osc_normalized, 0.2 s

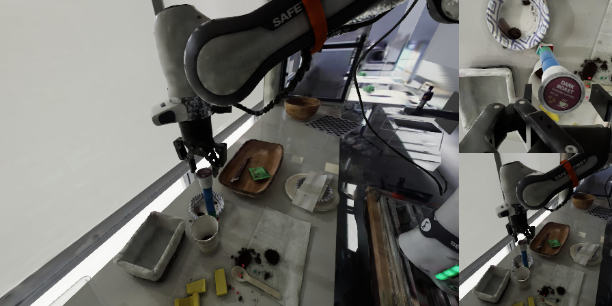R 613 213 287, 0 0 -100, -98 -19 0, 66. Camera 362 467 579, 45 -70 -56, -86 -51 -6

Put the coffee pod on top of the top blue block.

[-0.007, -0.004, 0.015, 0.000, 0.000, 0.000, -0.53]
